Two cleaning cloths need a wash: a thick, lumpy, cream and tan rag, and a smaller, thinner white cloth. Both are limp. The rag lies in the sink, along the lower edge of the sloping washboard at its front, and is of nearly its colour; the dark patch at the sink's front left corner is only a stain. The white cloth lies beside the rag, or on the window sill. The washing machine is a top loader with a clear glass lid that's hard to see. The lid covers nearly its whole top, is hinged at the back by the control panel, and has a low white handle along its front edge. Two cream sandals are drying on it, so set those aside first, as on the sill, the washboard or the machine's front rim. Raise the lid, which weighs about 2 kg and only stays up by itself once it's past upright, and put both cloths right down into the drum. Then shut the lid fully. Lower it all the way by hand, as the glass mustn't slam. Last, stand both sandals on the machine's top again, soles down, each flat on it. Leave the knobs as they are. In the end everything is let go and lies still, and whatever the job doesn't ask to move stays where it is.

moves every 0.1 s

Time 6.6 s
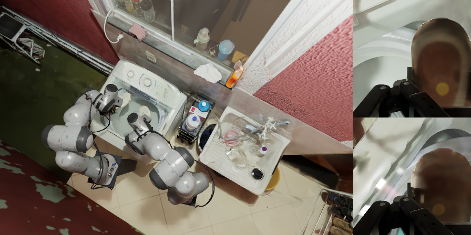C579 R444881295509598483401507487061e496736240 L369880340463590479444496583058e376734273

R497464497 L498464497
R498474497 L500474497
R499492499 L501491498
R500504500 L502504499
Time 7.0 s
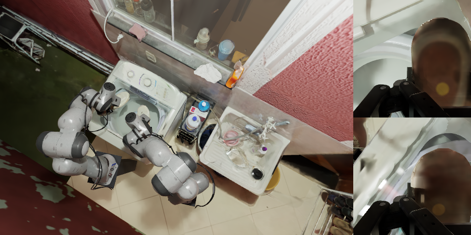C579 R444873293509598482401507487061e499733235 L368872339463590479444496583058e374731267

R499501502 L502501501
R499496502 L502497502
R500498500 L501497501
hold
